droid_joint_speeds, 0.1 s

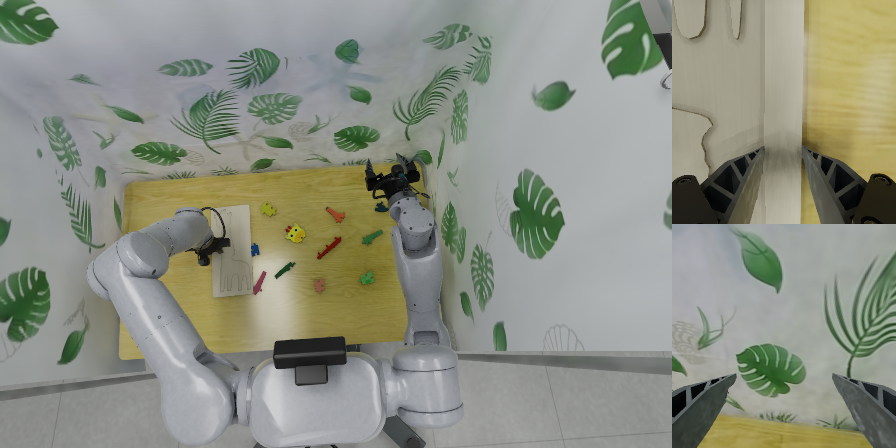R joints -82 -76 90 -117 20 50 -1, 556 -199 315, 95 14 -28, 14 -99 -3, 78. L joints -12 -58 79 -75 29 -31 -5, 412 357 16, -1 3 -100, -7 100 3, 30. Camera 64 -46 1191, 33 -1 -94, -7 -100 -1

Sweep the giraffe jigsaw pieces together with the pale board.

[0.00, 0.00, 0.00, 0.00, 0.00, 0.00, 0.00, 0.00, 0.03, -0.30, -0.17, -0.09, -0.30, 0.02, -0.31, 1.00]
